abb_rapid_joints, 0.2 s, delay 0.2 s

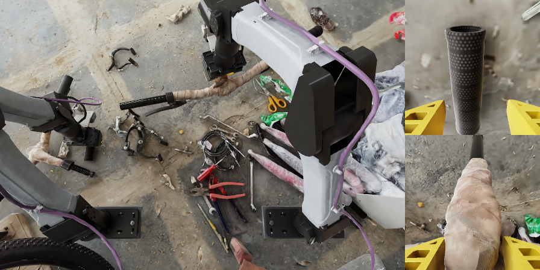R joints 27 133 114 -65 1 9, 421 -55 252, 9 3 -100, 32 -95 0, 43. L joints 26 132 53 -11 -6 26, 260 422 50, -5 10 -99, 0 -99 -10, 48. Camera 84 0 799, 26 0 -97, 0 -100 0
T_ROB_R: MoveAbsJ [27.2,133.2,113.7,-65.2,0.6,8.8], vmax, fine, tool0;
T_ROB_R: g_MoveTo 43.3;
T_ROB_L: MoveAbsJ [26.4,131.8,52.7,-10.9,-6.4,26.3], vmax, fine, tool0;
T_ROB_L: g_MoveTo 48.3;

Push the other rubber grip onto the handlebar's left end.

T_ROB_R: g_MoveTo 0.2;
T_ROB_L: MoveAbsJ [26.7,136.3,55.2,-5.7,-6.8,27.8], vmax, fine, tool0;
T_ROB_L: g_MoveTo 47.0;
